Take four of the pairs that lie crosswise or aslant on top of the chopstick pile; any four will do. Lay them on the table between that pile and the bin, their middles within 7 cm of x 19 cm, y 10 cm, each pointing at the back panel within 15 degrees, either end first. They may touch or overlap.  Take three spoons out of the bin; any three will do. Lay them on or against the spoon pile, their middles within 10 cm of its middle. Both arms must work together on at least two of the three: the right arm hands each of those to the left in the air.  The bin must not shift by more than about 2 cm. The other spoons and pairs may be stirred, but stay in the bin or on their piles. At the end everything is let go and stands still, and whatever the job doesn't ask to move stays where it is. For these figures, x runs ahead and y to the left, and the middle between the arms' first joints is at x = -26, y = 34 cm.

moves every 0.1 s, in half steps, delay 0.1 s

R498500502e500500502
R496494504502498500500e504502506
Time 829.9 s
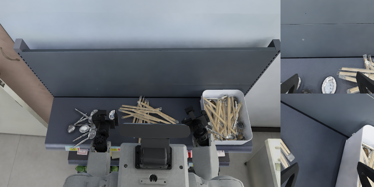C562 R566802375499563577589466529089e568793226 L451796381505533594600498495089e448790221

R486490510502496502500e508502510
R478486514502494502500e512504516
R470482523504492504500e518506524
R467478527504490504500e523506530
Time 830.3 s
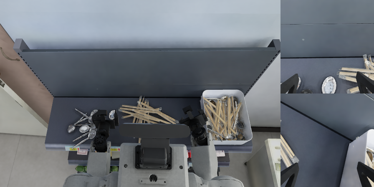C562 R562801376495563578589467532089e569794228 L451796381505533594600498495089e448790221

R459476527504488504500e525506533
R453472529506486504500e527506537
R447470529506484506500e531506541
R445470529504484506500e535506547
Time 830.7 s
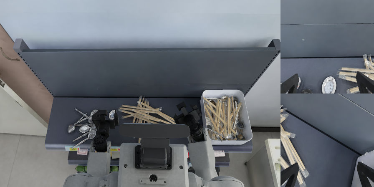C562 R552798381485560579587470539089e573795234 L451796381505533594600498495089e448790221

R441468529504484504500e537504551
R439468527504482504500e539504555
R436468523504480504500e541500557
R438470521504480502500e543498559
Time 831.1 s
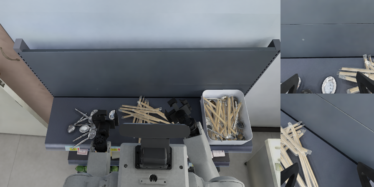C562 R537793385472557577582474550089e580796244 L451796381505533594600498495089e448790221

R436472517502478502500e545496563
R438474513500478500500e547494565
R442478509500478500500e549490565
R444480505500478500500e549486565
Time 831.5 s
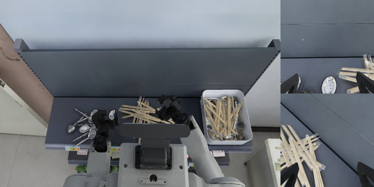C562 R522789387458556571574476563089e588795255 L451796381505533594600498495089e448790221

R448486503500478496500e551482565
R454490499498478494500e551480567
R462494497496480494500e551476567
R470498497496482494500e553472565
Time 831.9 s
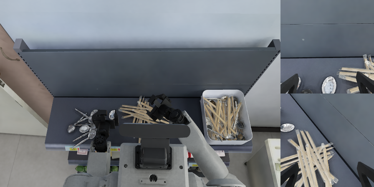C562 R509787385447558561562477575089e597792267 L451796381505533594600498495089e448790221

R474506493494482492500e553468563
R484510492494482490500e553464561
R492512492494484490500e553462559
R500514494492486490500e553458555
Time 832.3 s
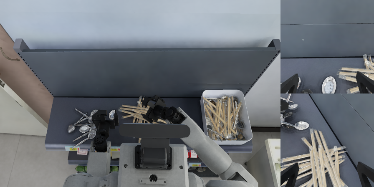C562 R501790382441564550550480584089e606786279 L451796381505533594600498495089e448790221

R508518492492488488500e551456553
R516520494492490488500e549456549
R522522496492490486500e549454545
R530524497490492486500e547452543
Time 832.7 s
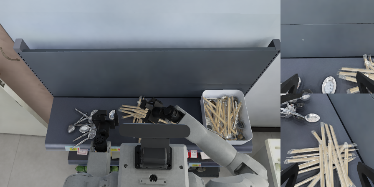C562 R501796377441571538540484590089e615778289 L451796381505533594600498495089e448790221

R534522497490494486500e545450539
R540520499492496486500e545450533
R544522499492498486500e543452529
R548522501490498486500e541452525
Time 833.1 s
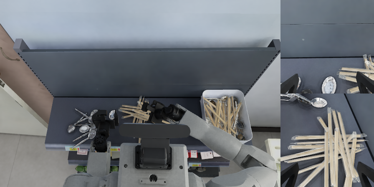C562 R505802374446579529534489594089e624770296 L451796381505533594600498495089e448790221

R550518503490500488500e536452523
R550514505492500488500e534454519
R550514503492502488500e532456515
R548514503492502490500e530460513
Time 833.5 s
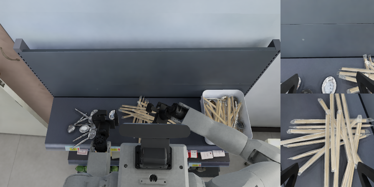C562 R514807373452585521532494595089e630761300 L451796381505533594600498495089e448790221

R546510503494502490500e528462511
R544508505494504492500e524464509
R540506505494504492500e522468508
R538504505496502492500e518474506
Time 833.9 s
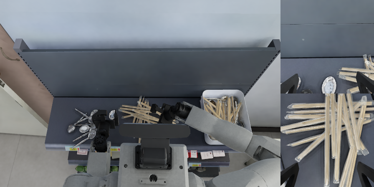C562 R521811372457589516533499594089e635755302 L451796381505533594600498495089e448790221

R532502503496502494500e516478502
R526500501e514482502
R520500502498502496500e510486500
R514500502e506492500
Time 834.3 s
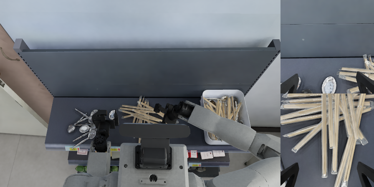C562 R527812372460591514534500594089e638751303 L451796381505533594600498495089e448790221

R506496506e502498500
R504494504
R502496502
R502496502
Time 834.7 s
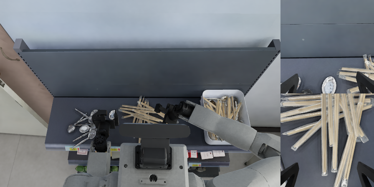C562 R527813372461591513534501594089e638750303 L451796381505533594600498495089e448790221

R502496502
R502496502
R502498502
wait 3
R498526496500500498460
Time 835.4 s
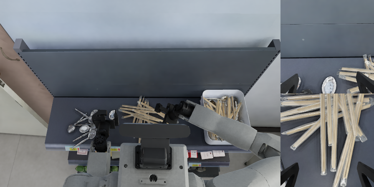C562 R528812372461591514534500594089e638750303 L451796381505533594600498495089e448790221

R494552490498500494460
R490570486496500494460
R482572482496498496472e480514514
R482554484498498498488e486504518
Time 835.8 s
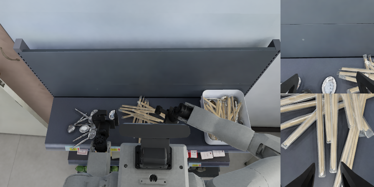C562 R529822371466593513535500594033e637752303 L451796381505533594600498495089e448790221

R490534496
R494518518
R496524512
R494522502e496494514
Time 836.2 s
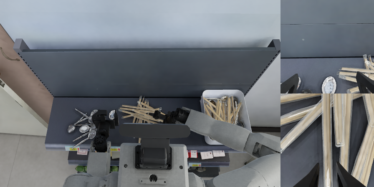C562 R528830370466593512535500594025e635752305 L451796381505533594600498495089e448790221

R494514496e498488518
R494504498500498500486
R496498504500500500486
R496502500500500502494
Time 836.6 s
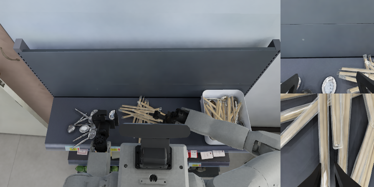C562 R528832371467593513535499594015e635751307 L451796381505533594600498495089e448790221

R494502498
R494502498
R496502498
R498502498500500500496
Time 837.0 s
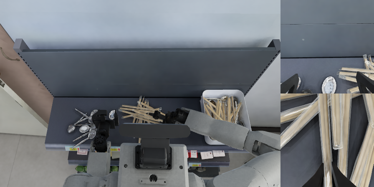C562 R528832371466593513535499594011e635751307 L451796381505533594600498495089e448790221

hold
hold
hold
hold
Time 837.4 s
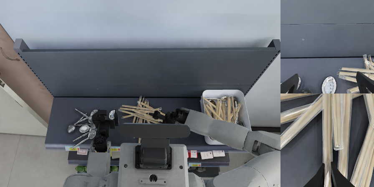C562 R528832370466593513535499594009e635751307 L451796381505533594600498495089e448790221

hold
R500482500500500500491
R500464500500500500491
R512442500500498500492
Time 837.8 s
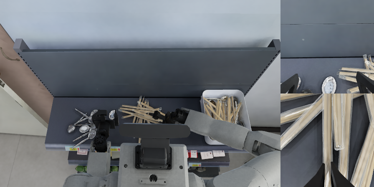C562 R527831370466593513535500594009e635750307 L451796381505533594600498495089e448790221

R524426503e534444509
R546416511e546428505
R558406519
R540440513
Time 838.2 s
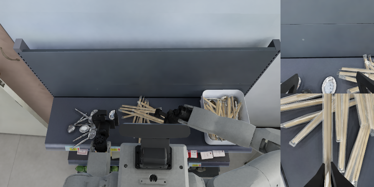C562 R530818368465593511533501594009e640743308 L451796381505533594600498495089e448790221

R518478508
R506500500
R500504494
hold
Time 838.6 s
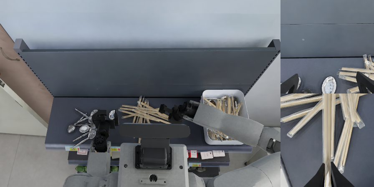C562 R535813371466593514535499594009e644738306 L451796381505533594600498495089e448790221

R502496502
R500498502
hold
R514502496500516500492
R526504489500532498492
R534514477500536498492
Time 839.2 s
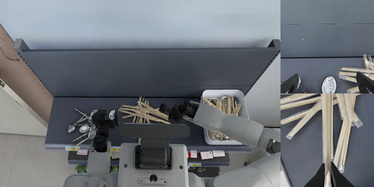C562 R535812371467593517542498591009e644739305 L451796381505533594600498495089e448790221

R541520471498534498492
R540516477498536498492
R536514477498536498492e517492472
R531514473498534498492e516486480
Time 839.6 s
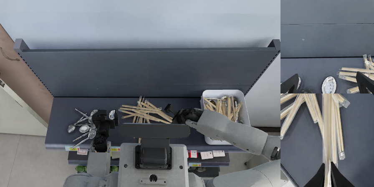C562 R542814368474593525564498576009e647741297 L451796381505533594600498495089e448790221

R536504485502534498492
R536496499506538498492
R536508485500538500492
R531516473498534500492e512486484
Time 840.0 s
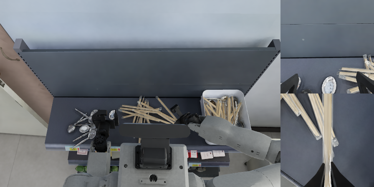C562 R549815367483593532582495557009e649739293 L451796381505533594600498495089e448790221

R533516475500534498492e512484490
R536502491502536498492
R536494503506538498492
R536506487502538498492
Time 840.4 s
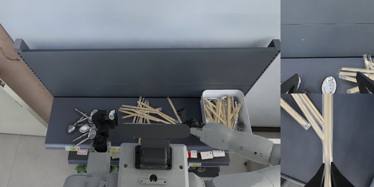C562 R556817362492593535594495534009e651738290 L451796381505533594600498495089e448790221

R535518475500536498492
R536524477500536500492
R546514497504538498492e512384596
R540498517508534496492e508398590
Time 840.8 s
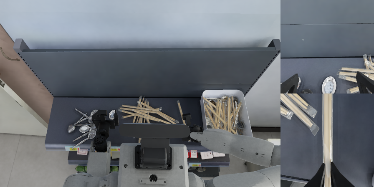C562 R560822356499594533599496516009e652736289 L451796381505533594600498495089e448790221

R546514513506532496492e504416576
R550530505504530496492e503440554
R552534505504526494492e503460534
R548534509504522494492e502482514
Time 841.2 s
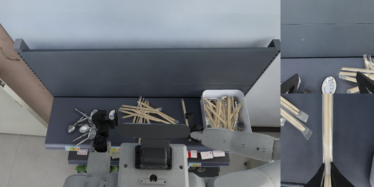C562 R563824356502594535600495506009e653730295 L451796381505533594600498495089e448790221

R530522515504512496492
R512510516504504500492
R506512504e499524476
R506512502502502500492e499530470
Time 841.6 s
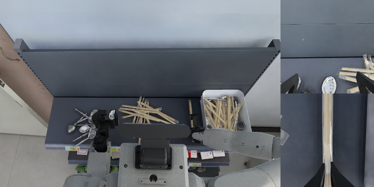C562 R569828358507593536600493498009e653728296 L451796381505533594600498495089e448790221

R510522490e499532468
R512528482
R510520482
R506504496
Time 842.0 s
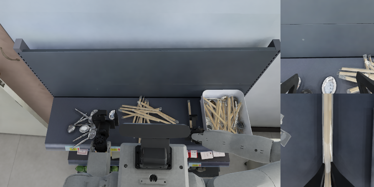C562 R568831357506593536600494498009e652733293 L451796381505533594600498495089e448790221

R504496506
R504496506e500506492
R504498504
R504502498
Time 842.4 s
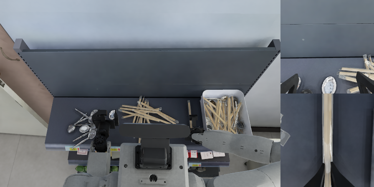C562 R568830359506593537600494498009e652733292 L451796381505533594600498495089e448790221

R504508490
hold
R500498504
R500496504
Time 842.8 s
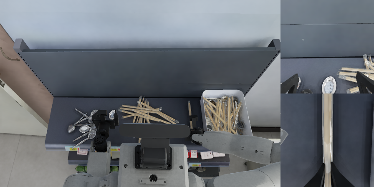C562 R569831357507593536600494498009e652733292 L451796381505533594600498495089e448790221

hold
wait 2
R500500500500502500514
R500500500500502500510
R498500500500500500508
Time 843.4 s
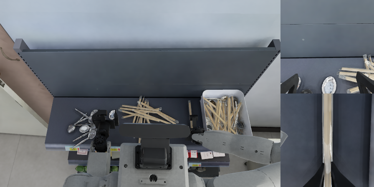C562 R569831358507593536600493498014e652734292 L451796381505533594600498495089e448790221

hold
hold
hold
R494454502500498500500
R486408504500494500500
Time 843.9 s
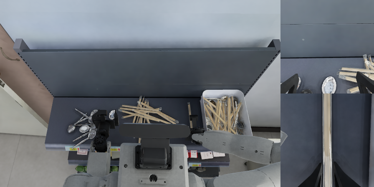C562 R569831357507593536600493498018e653733292 L451796381505533594600498495089e448790221

R468392523502478502507e513414550
R451380541504464504507e509428544
R443398545502452502500e505448536
R437422541502444504500e499472530
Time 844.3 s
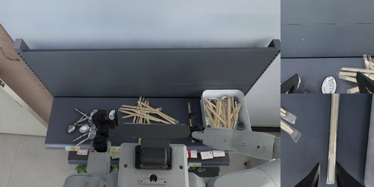C562 R565822358503594535599494508024e653727297 L451796381505533594600498495089e448790221

R441454537502450504500
R455484527500460502500
R458498521498462500500e486524514
R452494523498460500500e484532512
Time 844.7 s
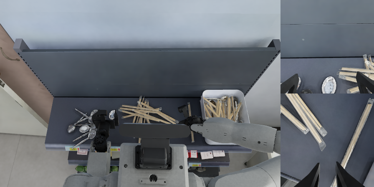C562 R555813365489593534591496540024e652723301 L451796381505533594600498495089e448790221

R452496521498460502500
R454504511496460502500
R456500515498460500500
R457488531502462500500e479512532
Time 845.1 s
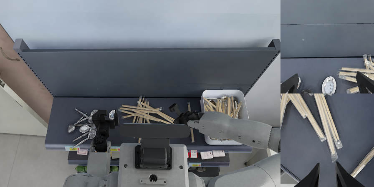C562 R545813367478594527576499565024e649727305 L451796381505533594600498495089e448790221

R455484537502462502500e477510536
R455494525500462502500
R458514513496462500500
R455510527500462500500
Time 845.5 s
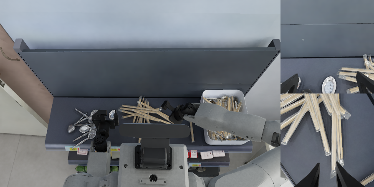C562 R536812372470593519555501584024e645727313 L451796381505533594600498495089e448790221

R469518529504476500500
R482524520504490500500e482530506
R494530506e490540490
R502542488496496500500
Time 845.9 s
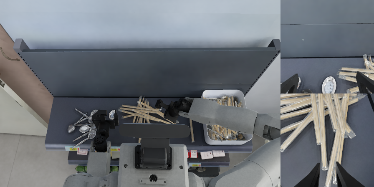C562 R530814378466593517541498591024e640728320 L451796381505533594600498495089e448790221

R504542486496496498500
R498522496
R494510506e494522492
R492510506e494526490
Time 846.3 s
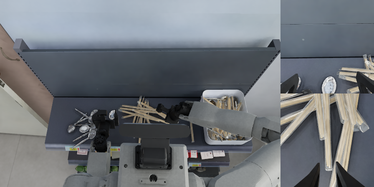C562 R532821376467593514540500592024e639732318 L451796381505533594600498495089e448790221

R496522496
R502526484
R500516492
R498506500
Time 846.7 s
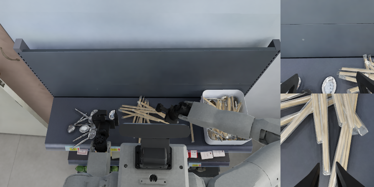C562 R531823376467593514540500592024e639735317 L451796381505533594600498495089e448790221

hold
hold
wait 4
R490512502500496500500
R480524504500494502500
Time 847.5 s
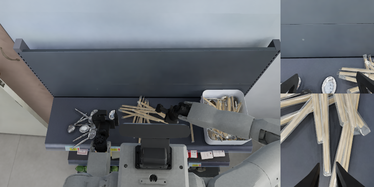C562 R531824376467593514540500592024e638736317 L451796381505533594600498495089e448790221

R482528502
R490524498
R498524498e492526490
R502528496e494528486
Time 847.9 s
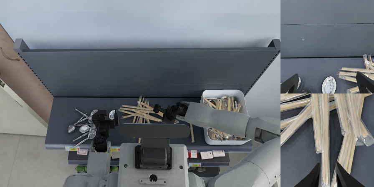C562 R528828378466593514537499593024e635738319 L451796381505533594600498495089e448790221

R502528490
R500520490
R500506498498498498488
R500502500500500500488
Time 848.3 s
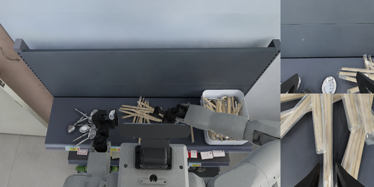C562 R528832376466593513537501593021e635742317 L451796381505533594600498495089e448790221

R500498502500500500494e500506496
hold
hold
R504502498
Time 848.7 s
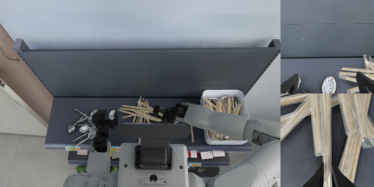C562 R528831377465593513537500593011e634742317 L451796381505533594600498495089e448790221

R504502498500500498496
hold
hold
hold
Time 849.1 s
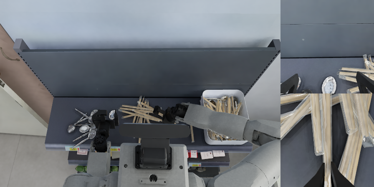C562 R528832377466593513537500593009e634742317 L451796381505533594600498495089e448790221

hold
R502484504500500500491
R504468508500500500491
R514444510500500500492
R522424514
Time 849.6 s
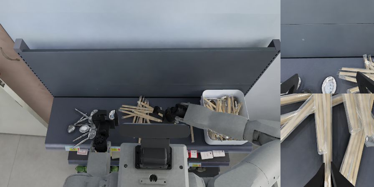C562 R528830376466594512536501593009e635741317 L451796381505533594600498495089e448790221

R538410517
R546408513
R530444507
R512478508
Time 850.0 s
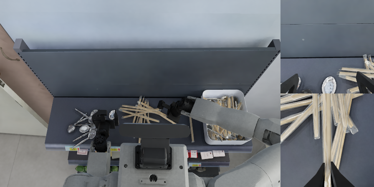C562 R534814378466593513536500593009e641733315 L451796381505533594600498495089e448790221

R504498502
R496502496
R496500496
R496498498
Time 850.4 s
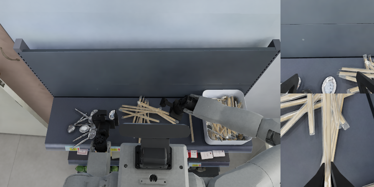C562 R537812379467593514537500593009e643731314 L451796381505533594600498495089e448790221

R496498500
hold
hold
hold
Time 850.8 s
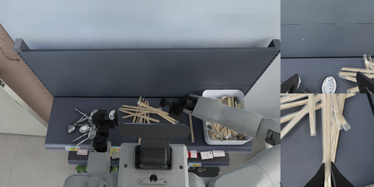C562 R536812379467593513537500593009e643732313 L451796381505533594600498495089e448790221

hold
R514504490500518500492
R526506477500534500492
R531516457498538500492
R543526451496540498492e527506447
R539526451494540500492e525496457
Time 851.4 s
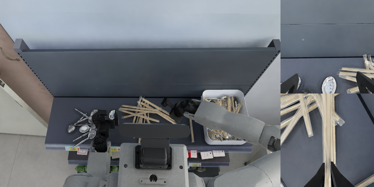C562 R539812376470593522557499582009e645736307 L451796381505533594600498495089e448790221

R535510465498538500492
R532498481504538500492
R533510469500538500492
R533518457498538502492e517492470
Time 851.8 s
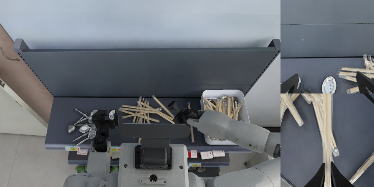C562 R546814371478593530578499562009e648736299 L451796381505533594600498495089e448790221

R533518457496540502492e517488474
R535506471500540500492
R534498485504540498492
R533508469500538500492
